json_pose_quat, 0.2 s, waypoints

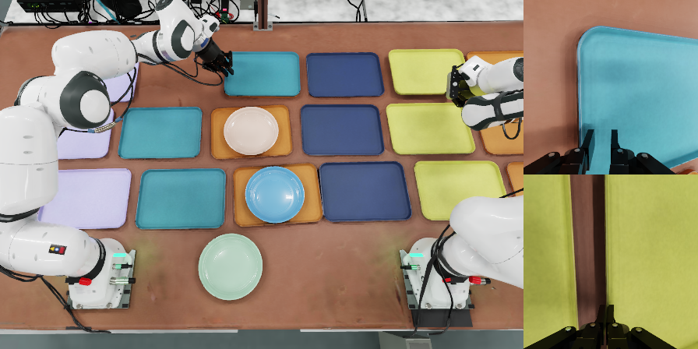R 613 -695 39, 43 0 -90, 90 0 43, 5. L 707 146 49, 3 -45 -89, 0 -89 45, 21. Camera -102 10 1043, 36 1 -93, 0 -100 -1
{"right": {"position": [0.613, -0.695, 0.039], "rotation": [0.156, 0.688, 0.691, 0.157], "gripper": 0.005}, "left": {"position": [0.707, 0.146, 0.049], "rotation": [0.229, 0.973, 0.004, 0.013], "gripper": 0.021}}

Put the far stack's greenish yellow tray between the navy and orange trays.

{"right": {"position": [0.620, -0.693, 0.028], "rotation": [0.157, 0.685, 0.694, 0.158], "gripper": 0.000}, "left": {"position": [0.669, 0.178, 0.054], "rotation": [0.224, 0.975, 0.003, 0.000], "gripper": 0.022}}
